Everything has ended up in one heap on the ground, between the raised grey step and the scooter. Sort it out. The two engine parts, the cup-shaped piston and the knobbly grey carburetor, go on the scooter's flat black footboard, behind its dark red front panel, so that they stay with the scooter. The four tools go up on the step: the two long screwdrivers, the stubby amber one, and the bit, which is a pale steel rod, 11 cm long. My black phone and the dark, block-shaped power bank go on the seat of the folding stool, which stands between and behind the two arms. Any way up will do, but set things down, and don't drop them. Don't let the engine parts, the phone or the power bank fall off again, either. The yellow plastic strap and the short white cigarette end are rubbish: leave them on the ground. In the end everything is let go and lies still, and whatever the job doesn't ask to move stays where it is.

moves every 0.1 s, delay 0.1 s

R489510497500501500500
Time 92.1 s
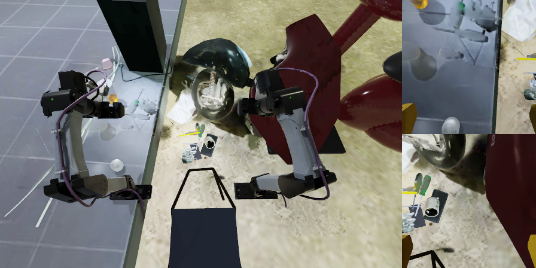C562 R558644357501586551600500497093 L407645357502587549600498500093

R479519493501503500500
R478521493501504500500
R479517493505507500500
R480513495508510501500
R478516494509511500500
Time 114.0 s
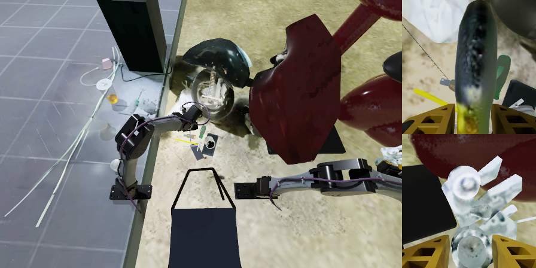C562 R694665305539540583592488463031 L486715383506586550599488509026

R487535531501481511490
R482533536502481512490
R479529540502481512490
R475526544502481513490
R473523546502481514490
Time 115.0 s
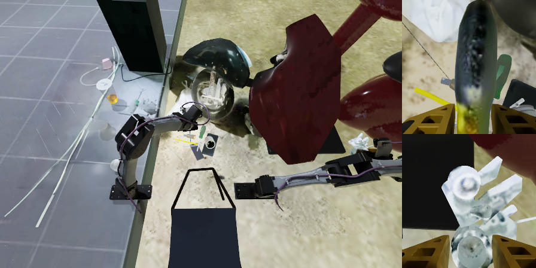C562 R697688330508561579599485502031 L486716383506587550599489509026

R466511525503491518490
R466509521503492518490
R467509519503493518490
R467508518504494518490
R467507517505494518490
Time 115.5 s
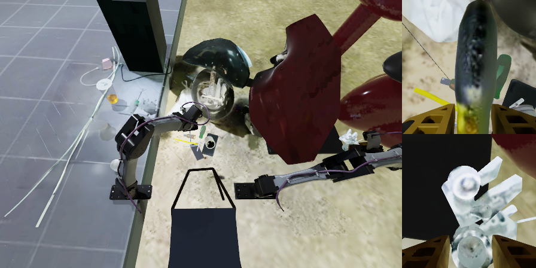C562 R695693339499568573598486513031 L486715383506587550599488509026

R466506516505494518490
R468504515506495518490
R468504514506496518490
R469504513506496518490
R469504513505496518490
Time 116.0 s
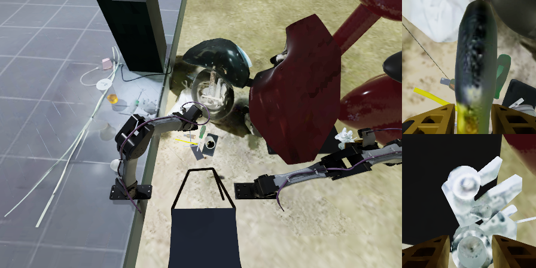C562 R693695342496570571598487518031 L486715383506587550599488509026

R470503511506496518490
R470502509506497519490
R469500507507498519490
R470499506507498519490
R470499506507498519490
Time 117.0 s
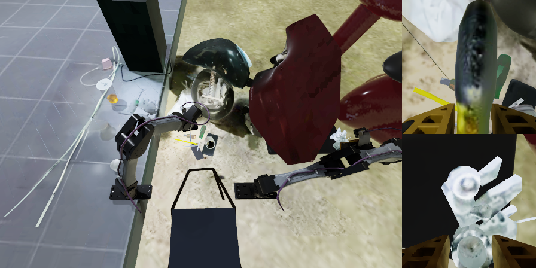C562 R689698344488569571598496521031 L486715383506587550599488509026

R486492504505500508490
R489493503503500506490
R494491502502500503490
R497492501
R500493500
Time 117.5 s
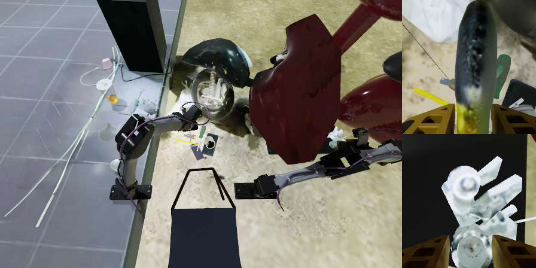C562 R686698345482565574598503521031 L486715383506587550599488509026

R501494500
R502494500
R503494500
R503495500
R502496500
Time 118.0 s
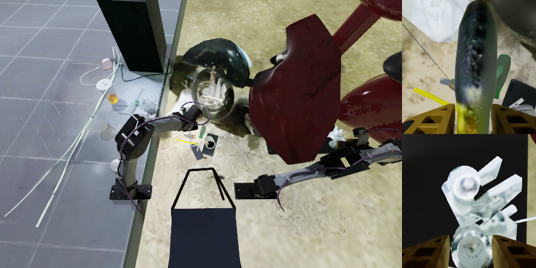C562 R686697345483564574598503521031 L486715383506587550599488509026

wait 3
R500503499
R500506499
R500506500
R501508500
R503508500
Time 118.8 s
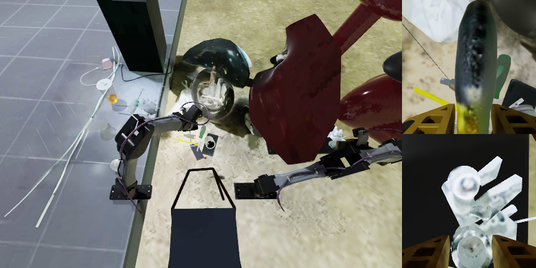C562 R685698345481564574598505521031 L486715383506587550599488509026

R503506500
R504507500500500497490
R505506500501500496490
R505504500501500495490
R504506500500500496490
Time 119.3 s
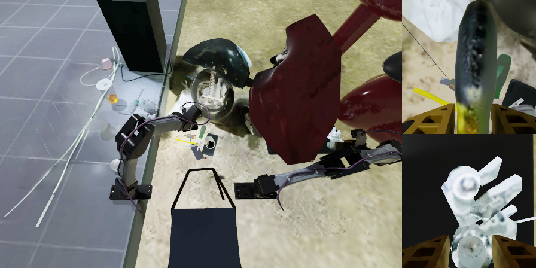C562 R684700345481564574598505521031 L486715383506587550599488509026

R505509500500500496490
R505509500500500497490
R505512500500500497490
R505515500500500497490
R505515500500500497490
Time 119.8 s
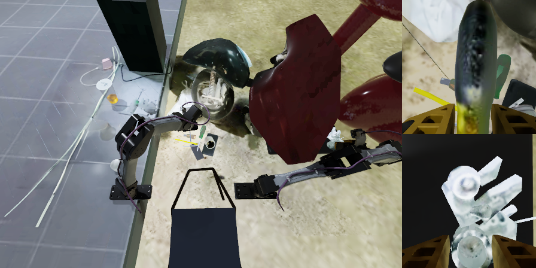C562 R684700345481564575598504521031 L486715383506587550599488509026

R505518500
R505521499
R505521499
R500500500500500500490
hold
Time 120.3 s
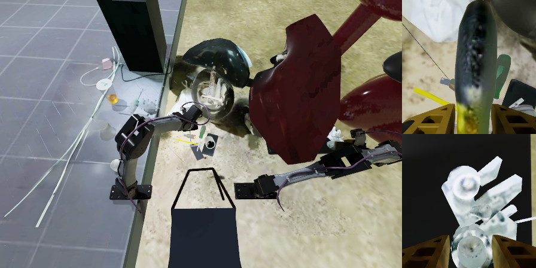C562 R684700346482563576598503521031 L486715383506587550599488509026

hold
hold
R500501500500500500514
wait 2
R500505498497500500490
R500507497496500500490
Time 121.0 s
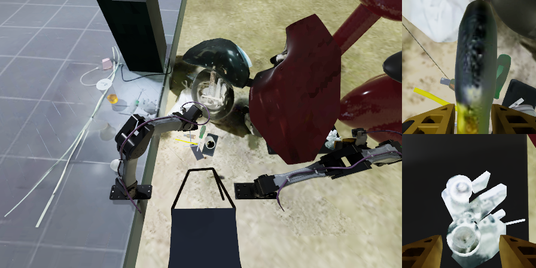C562 R685699346482560578598503521041 L486715383506587550599488509026

R500507496496500500494
R501507497497500499500
R501507497497500499500
R501507497497500499500
R501506497498500499527
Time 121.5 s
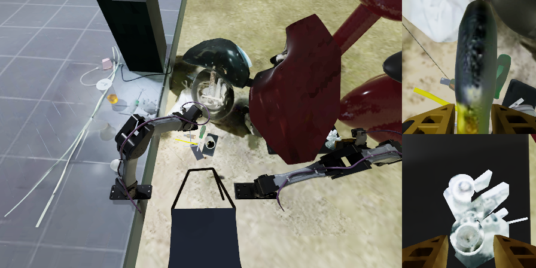C562 R684699346482562576598503521034 L486715383506587550599488509026

R501505498499500500527
R501504499500500500514
R501502500
R501502500
R501502500
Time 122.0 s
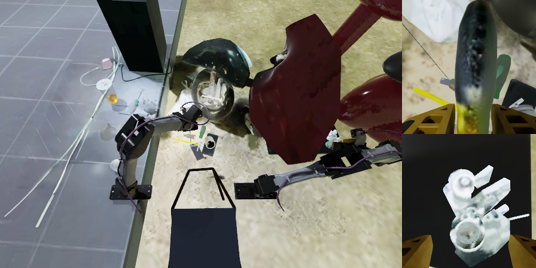C562 R684700346482563576598503521060 L486715383506587550599488509026

R502498495500502500500
R503494490500504500500
R505485482500507500500
R508475474500510499500
R512468467500513499500
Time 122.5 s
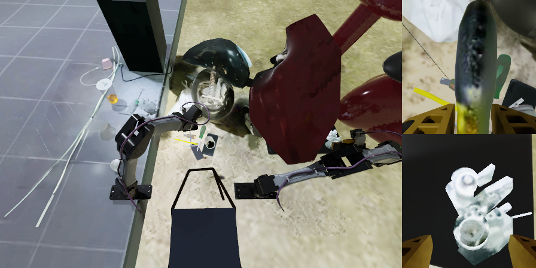C562 R684698343484563576598503518060 L486715383506587550599488509026

R512468465500514500500
R509479476500510501500
R504492488500506503500
R500500497500503504500
R499502499500502504500
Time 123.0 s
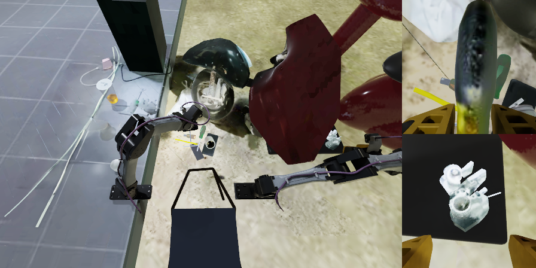C562 R688689334494563578600499508060 L486715383506587550599488509026

R499502500500502504500
R499502500500502504500
R499502500500502503500
hold
R499502500
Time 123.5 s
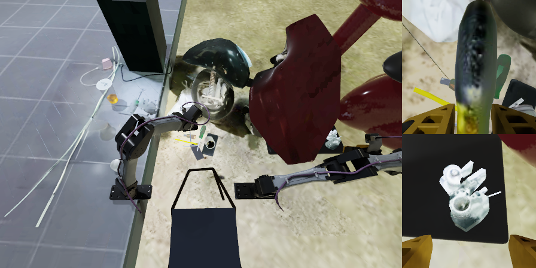C562 R687689334494563578600502506060 L486715383506587550599488509026

hold
hold
hold
hold
hold
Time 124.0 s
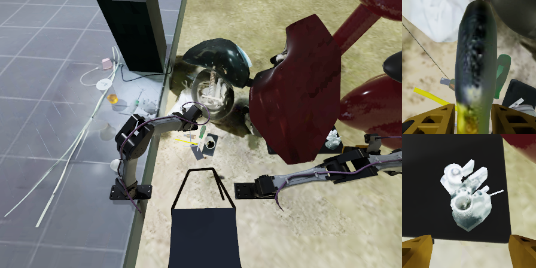C562 R687690334493563577600503506060 L486715383506587550599488509026

hold
R501498500
R498488489503502500500
R495478479507504500500
R494472474508505500500
R491463470510506499500
R487459472512505499500
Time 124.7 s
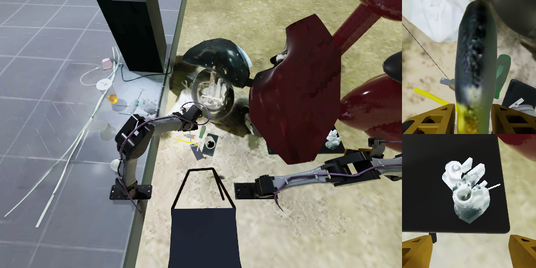C562 R687687328497560580600504500060 L486715383506587550599488509026

R481459474513505501500
R484470483511503502500
R483469484510503501500
R482467484511504501500
R478461480512506501500
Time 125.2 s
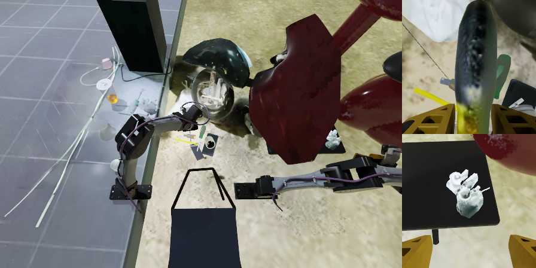C562 R684675318505551586600502492060 L486715383506587550599488509026

R482464482510505500500
R480460486510505498500
R478460492510504498500
R474457493510505498500
R480462493509504498500
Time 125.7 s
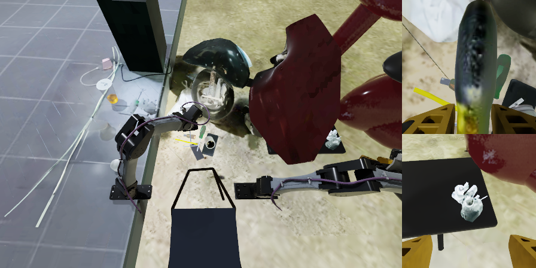C562 R677662311515543589599499484060 L486715383506587550599488509026

R479461496508503498500 L490499500
R478462500508503499500 L480498499
R474460503508503499500 L470497499
R476464503507503499500 L473495498
R477462503506503498500 L474484501503502498490
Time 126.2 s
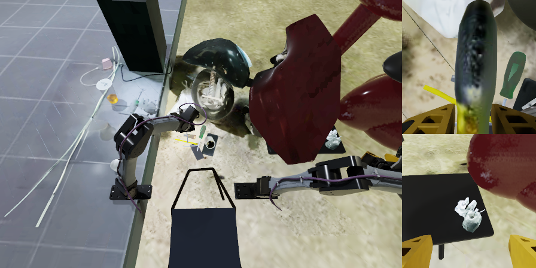C562 R669647310521537591598491480060 L478720382501589545599493512026

R478463504506503498500 L475477502505503496490
R477462504506503498500 L469477502506503496490
R481468503505503499500 L474480502505503496490
R481466503504503497500 L474482502505503497490
R481466503504503497500 L474483501505504496490
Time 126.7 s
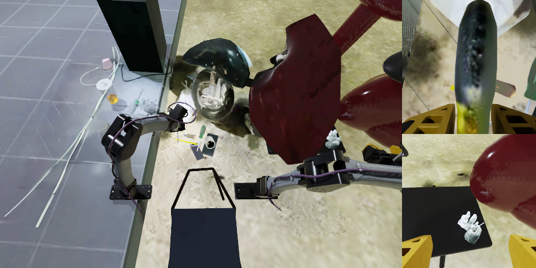C562 R661634312526533591596486477060 L466717382502589546599492512026

R479462503504504495500 L468483500505504497490
R484467502503503495500 L475483502505503497490
R483465503503503494500 L476482503505504497490
R484464503503503493500 L476483502505505496490
R482458503503503491500 L468484499505504497490
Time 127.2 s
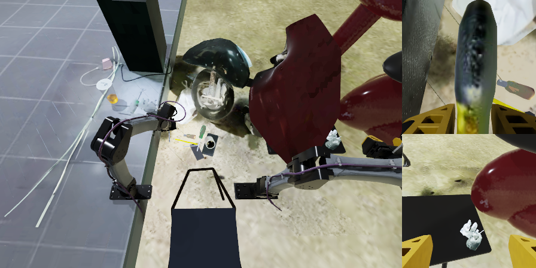C562 R653623314531530590595482473060 L453715382503589546599491512026

R485461503503503491500 L474485500505504497490
R483458504503502489500 L476485501505504497490
R482458504503502489500 L476485501505505497490
R481455505502502488500 L470485500505505497490
R484461504502502489500 L476485500505504498490
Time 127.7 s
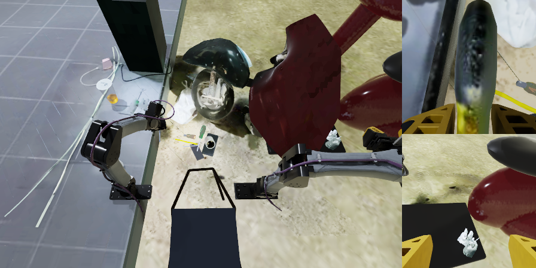C562 R644610315537526589591474469060 L439713381502589545599491514026

R481460505502501489500 L476485500505505498490
R480460506503501489500 L476486499505506498490
R478457508503500488500 L469487497504505498490
R481464507502500489500 L475488497505504498490
R478464509502498488500 L476488497504505498490
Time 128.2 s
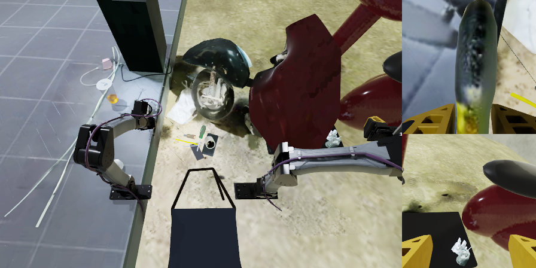C562 R636597317543519588587465466060 L425711382502589546598490515026

R475465512502497489500 L474488496504506498490
R472464514502496488500 L467488496504506498490
R467465517502494488500 L464490495503505498490
R463468518502493488500 L467494494503506498490
R463471519502492489500 L470497493502507498490
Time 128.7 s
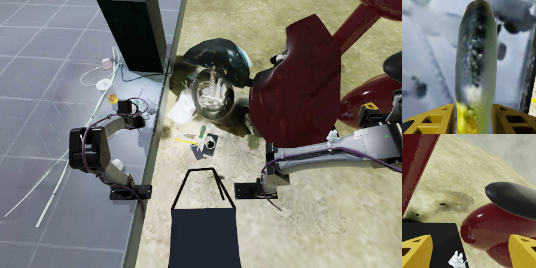C562 R625588322540514590585457469060 L411710382502588548598489515026

R463477518502491491500 L484504494502507498490
R463481518502490492500 L497511496502507498490
R464484518501490493500 L508517497502507498490
R464492517501489494500 L509519498502506498490
R467499515500490495500 L508517500502505498490
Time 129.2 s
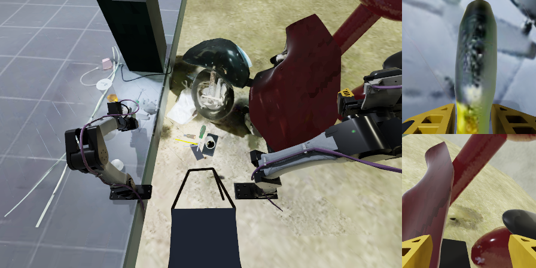C562 R604581331523508597585451484060 L403714380503589546598489514026

R472505514499492496500 L507512502504505498490
R475511513497492497500 L507507503504504498521
R479516512496493498500 L508505502504504498521
R482520511496494499500 L508503502503504498519
R486526511495494499500 L507493494502504498500
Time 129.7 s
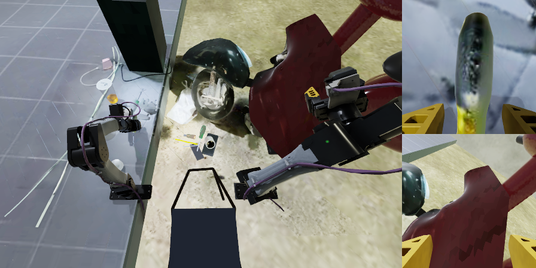C562 R586586335504510599586449502060 L403716381504588548599489513046

R490528511494495499500 L507484486501504498500
R490528511494496498500 L507475481501504498500
R491529510494496497500 L509466480499501497500
R493531509494498496500 L512464480496497495500
R496531510494499496500 L514466481493495494500
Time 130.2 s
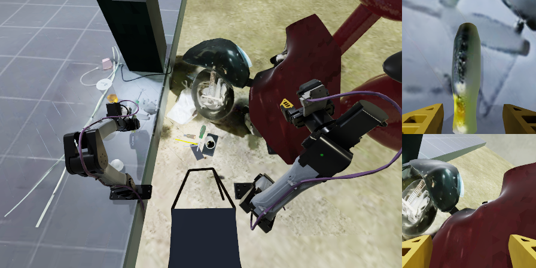C562 R574602338483521596586455525060 L404707378504587549599489512046

R496531511494499496500 L516473486492491492500
R497531511494500497500 L518482488490489492500
R498531511494501497500 L518490488489487492500
R498531512494501497500 L521497490488485492500
R498531513494502497500 L523504491487484493500
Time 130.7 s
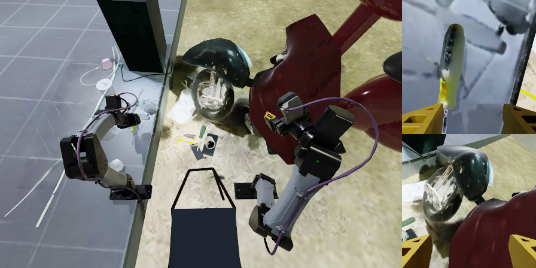C562 R566620339472535590583462541060 L409698378507590544595481524046

R497530515494502498500 L525510492486484493500
R497530516494503498500 L528515492486484494500
R497529517495504498500 L529517494487484494500
R497528518495504498500 L531518495488484495500
R496527520495505498500 L531519496488484495500
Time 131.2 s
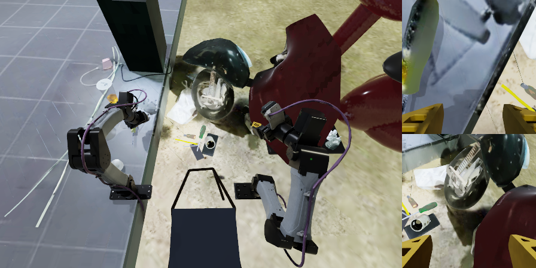C562 R559638340465549580580471553060 L421703379509594532589478541046

R496527521495506498500 L531519496489484496500
R494528522495506498500 L531519497489484496500
R495529524495508499500 L528519496489484496500
R494529526495508499500 L525517497490484496500
R493529527495509499500 L522517496490485496500
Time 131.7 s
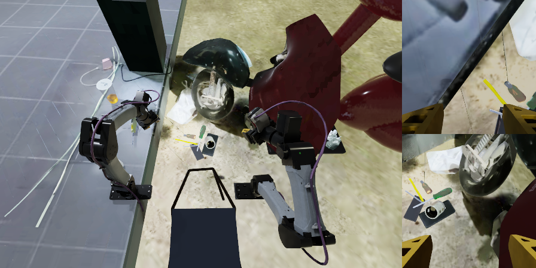C562 R554652342464560571579478558060 L433709381511596525581477554046

R491530528494509498500 L523516495489485496500
R490530528495510498500 L524517494488486496500
R489529528495510498500 L525517493488487496500
R489530527495511498500 L526517491488487495500
R487529527496511498500 L526517490487487495500
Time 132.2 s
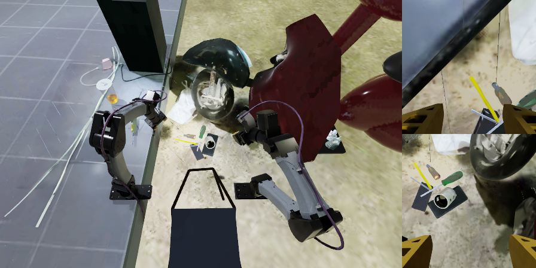C562 R547670346468574559580488558060 L443715384512597519569478569046

R486530526496511499500 L527517490487487494500
R485531526496511498500 L528518490486487494500
R484530525497512499500 L528518488486487493500
R482531525497511498500 L528518488486487493500
R482533524497512498507 L528517487486487493500
